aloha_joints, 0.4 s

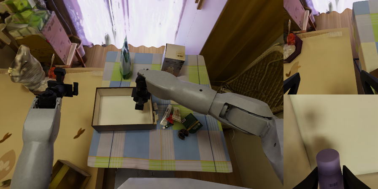R joints -49 -18 81 74 35 27 76, 518 52 101, -14 4 -99, 12 99 2, 34. L joints -11 24 11 -104 12 44 8, 563 444 215, 78 8 -62, -1 -99 -15, 89. Torso joints -170. Base. Head 0 62. Camera 159 61 860, 47 -2 -88, 1 -100 2
[-0.187, 0.421, 0.186, -1.808, 0.211, 0.762, 0.134, 0.99, -0.863, -0.321, 1.416, 1.285, 0.609, 0.473, 1.324, 0.38, -0.170, 0.000, 0.000, 0.000, 0.000, 1.083]

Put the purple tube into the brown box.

[-0.187, 0.421, 0.186, -1.808, 0.211, 0.762, 0.134, 0.98, -0.849, -0.258, 1.446, 1.163, 0.661, 0.513, 1.243, 0.31, -0.170, 0.000, 0.000, 0.000, 0.000, 1.083]
